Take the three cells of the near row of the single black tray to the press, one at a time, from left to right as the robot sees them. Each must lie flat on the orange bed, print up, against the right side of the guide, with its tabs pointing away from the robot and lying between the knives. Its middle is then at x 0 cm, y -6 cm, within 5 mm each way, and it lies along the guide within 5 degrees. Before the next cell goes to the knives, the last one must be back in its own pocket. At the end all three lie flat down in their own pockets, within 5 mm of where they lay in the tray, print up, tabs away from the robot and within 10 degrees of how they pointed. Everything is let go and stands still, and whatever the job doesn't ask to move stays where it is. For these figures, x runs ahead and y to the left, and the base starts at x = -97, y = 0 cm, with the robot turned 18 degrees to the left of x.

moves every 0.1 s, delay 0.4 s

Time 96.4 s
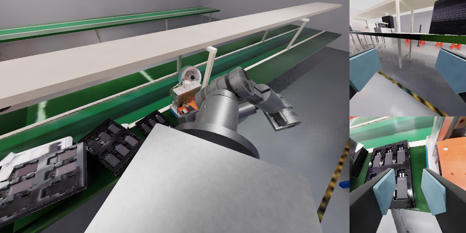C550 R509669381446570546577519561037e607594344 L388704174408502539539499592082e458640145 E433550

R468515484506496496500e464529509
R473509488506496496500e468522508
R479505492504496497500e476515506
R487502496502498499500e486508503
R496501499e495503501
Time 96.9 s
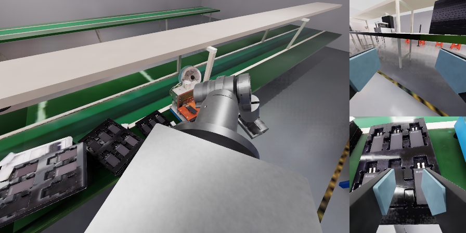C550 R492683370451572550576506565037e589614347 L388704174408502539539499592082e458640145 E433550

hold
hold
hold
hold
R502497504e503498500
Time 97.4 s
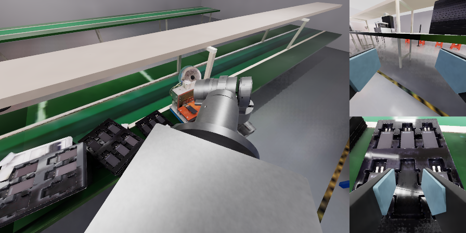C550 R487685368452571551573501568037e582619349 L388704174408502539539499592082e458640145 E433550

R508490512499502502500e513491500
R516480523498504505500e525482501
R521470533498504506500e533473501
R523460538500503507500e535467502
R520453538502502508500e533464502
R516453534503501506500e527467502
R511459526503500505500e520473502
